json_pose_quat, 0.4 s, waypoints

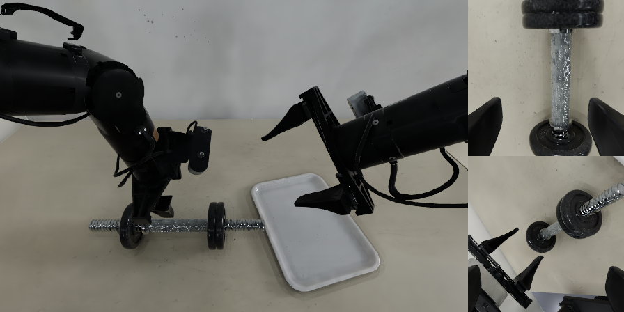R 249 -91 238, 27 70 -66, -56 -45 -70, 99. L 277 101 150, 17 -9 -98, -98 3 -17, 69. Camera 16 -12 471, 74 0 -67, -1 -100 -1
{"right": {"position": [0.249, -0.091, 0.238], "rotation": [0.412, -0.851, 0.327, 0.002], "gripper": 0.099}, "left": {"position": [0.277, 0.101, 0.150], "rotation": [0.031, -0.689, 0.718, -0.092], "gripper": 0.069}}

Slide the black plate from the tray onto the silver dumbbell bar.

{"right": {"position": [0.248, -0.092, 0.238], "rotation": [0.406, -0.853, 0.329, 0.000], "gripper": 0.100}, "left": {"position": [0.261, 0.113, 0.150], "rotation": [0.028, -0.687, 0.724, -0.045], "gripper": 0.070}}
